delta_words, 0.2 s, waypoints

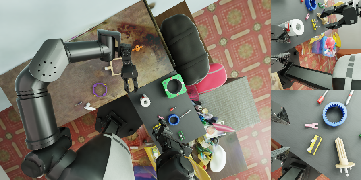R 141 707 -307, -8 100 -2, -48 -5 -88, 55. L -20 673 -86, 9 50 -86, -99 0 -10, 23. Camera 819, 0 99 -11, 100 0 0

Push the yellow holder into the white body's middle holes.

R right 6 down 6 near 16 cw 8 tipright 2 close 1 L right 1 up 1 ccw 1 close 1
